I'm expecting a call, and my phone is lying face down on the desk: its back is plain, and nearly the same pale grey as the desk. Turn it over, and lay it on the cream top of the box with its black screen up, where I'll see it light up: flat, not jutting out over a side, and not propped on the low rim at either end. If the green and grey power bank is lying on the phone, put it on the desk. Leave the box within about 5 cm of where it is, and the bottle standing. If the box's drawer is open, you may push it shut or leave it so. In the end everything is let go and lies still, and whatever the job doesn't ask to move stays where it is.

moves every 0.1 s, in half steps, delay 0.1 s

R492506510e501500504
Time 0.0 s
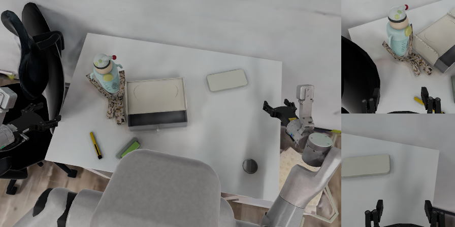C571 R596722337490558580599503511070e571714219 L404695319544561566583500444070e387657198

R470518536502496500500e499502514
R437536569504490501500e499502529
R409548590506488501500e497502541
R392556595504490499500e496502545
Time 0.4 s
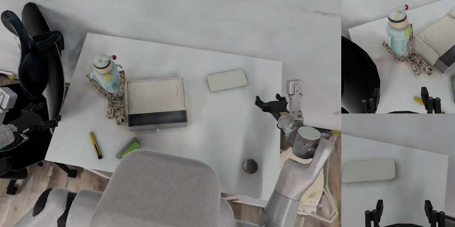C571 R588727346487557581599502514070e571714222 L404695319544561566583500444070e387657198

R383556591504490499500e497500547
R390552577504492499500e498498545
R413544555502496498500e499498537
R445528533e498498525
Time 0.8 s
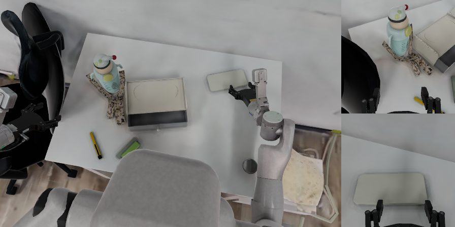C571 R567738363484555582598501518070e571714230 L404695319544561566583500444070e387657198

R474508515e498500513
R495500505
hold
hold
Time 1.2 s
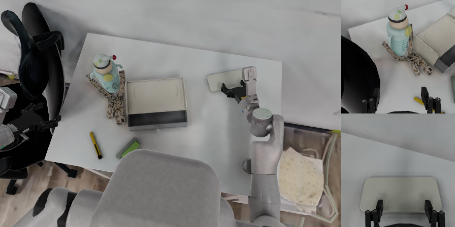C571 R563741365484555582598500519070e570714234 L404695319544561566583500444070e387657198

hold
R492502524496498499500
R486508545489498498500
R478506577483498497500
R473508597479498496500
R473504595483498495500
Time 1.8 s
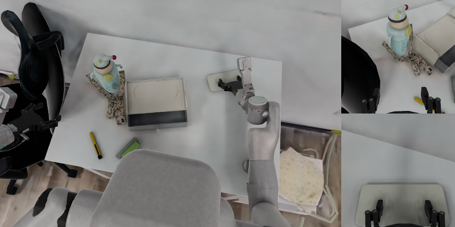C571 R560745375484564576598501520070e570711246 L404695319544561566583500444070e387657198

R477504584487498494500
R487516551491500498500
R493518528
R500520500e511496504
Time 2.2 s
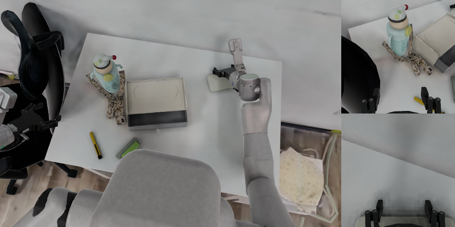C571 R556748388485570570598500520070e567705263 L404695319544561566583500444070e387657198

R503516485e516504489
R514510465497502496500
R515506450498504498500
R516506434498506500500
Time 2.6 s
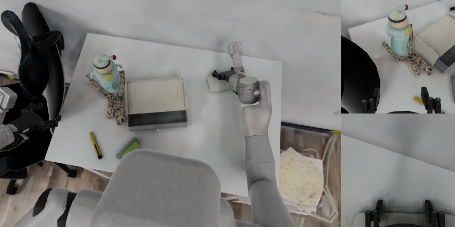C571 R557750385486570570598500519070e569706259 L404695319544561566583500444070e387657198

R521510425498508500500
R519512415498510500500
R518512409498510500500
R517512403498510500500e505522406
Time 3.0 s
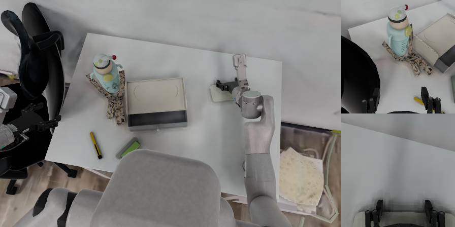C571 R560749371490570571599500514070e569711246 L404695319544561566583500444070e387657198

R518512399498510500500e502516404
R516512397498508498500
R514512398496508499500
R510512399496508501500
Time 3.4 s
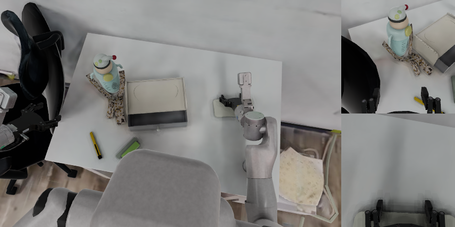C571 R563749353495570572600500507070e568715228 L404695319544561566583500444070e387657198

R510510399496506501500
R508510399
R508510399498504498500
R505510397
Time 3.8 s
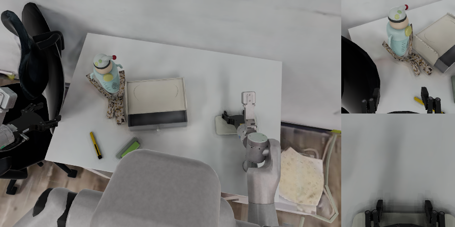C571 R564749335497570572600500504070e567713210 L404695319544561566583500444070e387657198

R503512396496504501500
R505512397
R503510398
R499510396496492499500e521430403
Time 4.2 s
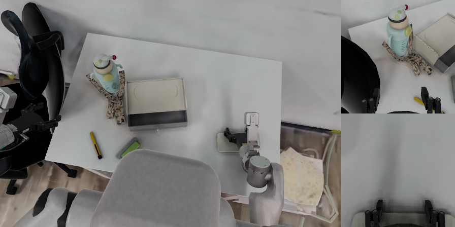C571 R565749317499570572600500501070e566706190 L404695319544561566583500444070e387657198

R497510395496486501500e533418406
R501510394496480499500
R501510394496476499500
R505512395494476499500
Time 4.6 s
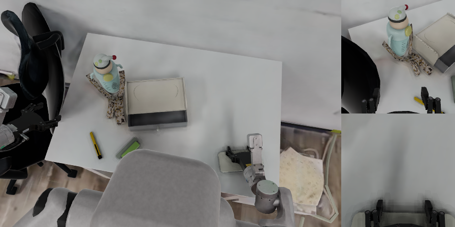C571 R565749298491569572599500512070e571690173 L404695319544561566583500444070e387657198

R509514393493476497500
R511512396493476497500
R514512400494476499500
R515512416494482499500
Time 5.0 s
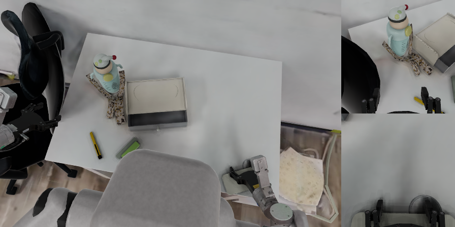C571 R566749281479569569596500529070e576672163 L404695319544561566583500444070e387657198

R515512430494486499500
R509508460496492499500e490476488
R505506483e487496494
R501502496
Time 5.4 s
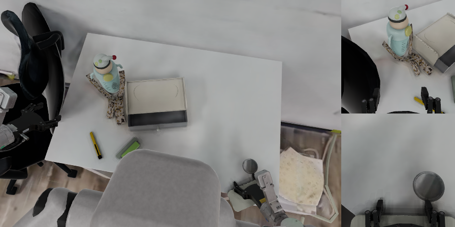C571 R568750270474571566593500537070e577662160 L404695319544561566583500444070e387657198

hold
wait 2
R498488502505500503500
R497476507509502504500
R501468496511510516500
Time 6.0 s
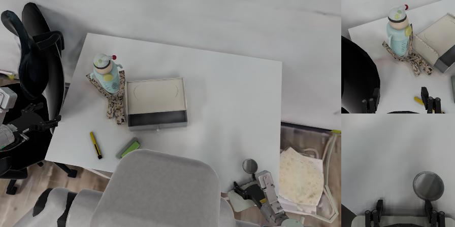C571 R568749270473569567593500537070e574662159 L404695319544561566583500444070e387657198

R501460484515514526500e435488479
R512468455513524538500e414486477
R520472441513534548500
R526486432511538551491
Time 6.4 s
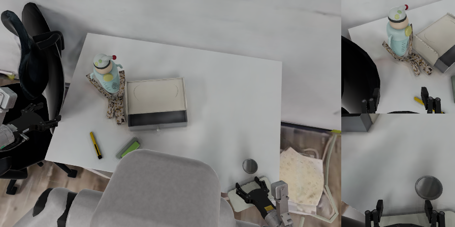C571 R568741266467554578594519527070e563659156 L404695319544561566583500444070e387657198

R522492431512536553491e430502497
R518500434510536553483e435514500
R522500441512538553488
R516504444514534554481
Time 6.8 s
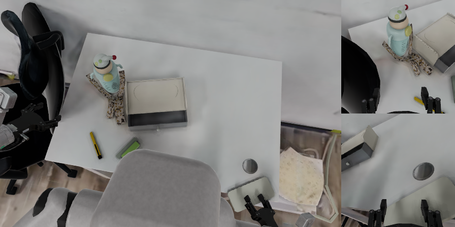C571 R571738253471534590584553507056e552659155 L404695319544561566583500444070e387657198

R512508445512534555487
R509518462512534555490
R505526475512534555500
R502536489514534554500e504538511
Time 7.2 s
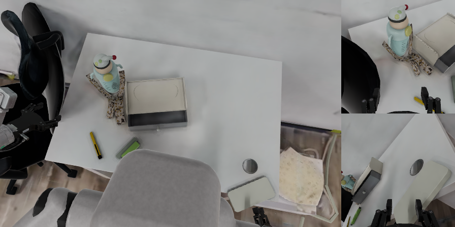C571 R574739244485515598557582496039e547663156 L404695319544561566583500444070e387657198

R501540494514534554500e510540512
R495542497514530554500
R500540498514532554500
R500534500512528544500
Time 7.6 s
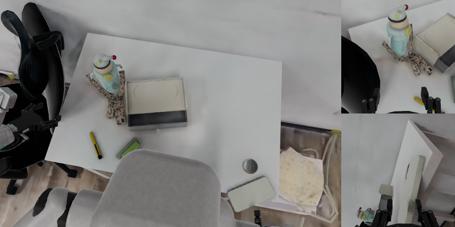C571 R575746242506503600520598496038e547670158 L404695319544561566583500444070e387657198

R498528500510522533500e508522509
R498514502505512517500e519510503
R492508503
hold
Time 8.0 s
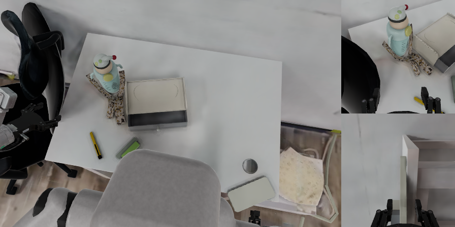C571 R575750242518500598500600500038e546675160 L404695319544561566583500444070e387657198

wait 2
R501502514
R499500529
R497496541502500500494
R498496545502500500494e519508503
